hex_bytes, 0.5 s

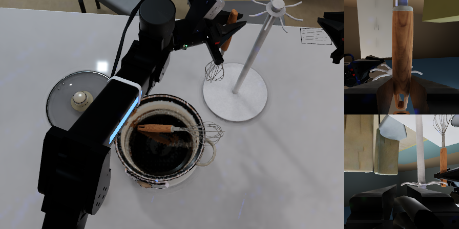R 302 498 390, -60 41 69, -76 -2 -65, 18. L 138 526 409, 95 4 30, -30 5 95, 17. Camera 914, 0 93 36, 100 0 0

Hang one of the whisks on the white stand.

800800800800800800CC080D80C81580C7F9801FFF
